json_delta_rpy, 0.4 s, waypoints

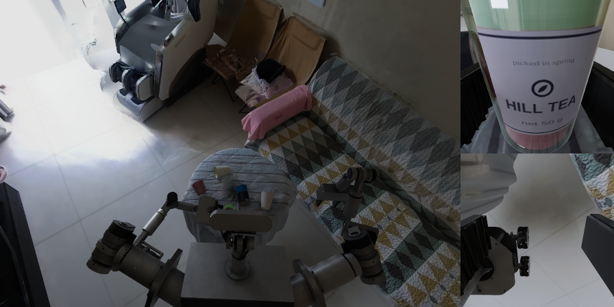R 348 -441 175, 1 2 -100, 0 -100 -2, 72. L 319 37 45, -10 -98 -19, -100 10 0, 62. Camera -170 28 1333, 56 1 -83, 3 -100 2

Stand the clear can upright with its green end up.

{"right": {"position": {"x": -0.1, "y": 0.0, "z": -0.1}, "grip": 0.99}, "left": {"position": {"x": 0.8, "y": -1.0, "z": -0.2}, "rotation": {"roll": -0.3, "pitch": 0.1, "yaw": 0.1}, "grip": 0.82}}
